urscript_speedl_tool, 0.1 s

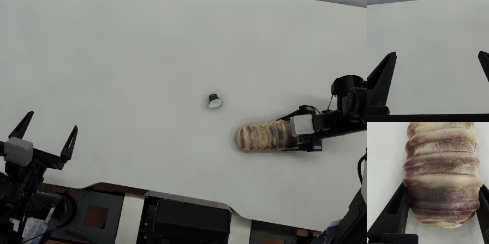R 246 902 158, -70 71 -7, -11 -1 99, 65. L -276 766 156, 29 22 93, 95 3 -30, 97. Camera 914, 0 98 21, 100 0 0

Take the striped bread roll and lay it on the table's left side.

speedl(in_tool([0.045, -0.008, -0.042, -0.01, -0.01, -0.03]), a=5) # right
rq_move(190) # right
speedl(in_tool([0.078, 0.078, 0.097, -0.56, -0.32, 0.37]), a=5) # left
rq_move(0) # left
